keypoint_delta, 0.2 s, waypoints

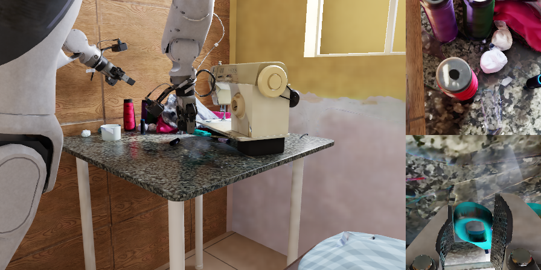R -43 188 971, 8 99 15, -39 -10 91, 25. L -297 58 1265, 61 59 53, 65 1 -76, 121. Camera 250, 0 20 98, 100 0 0

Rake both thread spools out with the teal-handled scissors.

R481484482472500516492504471
